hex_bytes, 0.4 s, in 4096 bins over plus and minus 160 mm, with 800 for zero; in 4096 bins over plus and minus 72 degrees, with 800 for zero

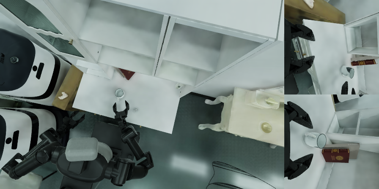R -202 1427 169, -15 31 94, 96 -17 21, 89. L -557 1442 60, 38 64 67, 87 0 -50, 55. Camera 1533, 0 99 16, 100 0 0

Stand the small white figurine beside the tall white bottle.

75A9546B0A3E81853724A800800800800800800664
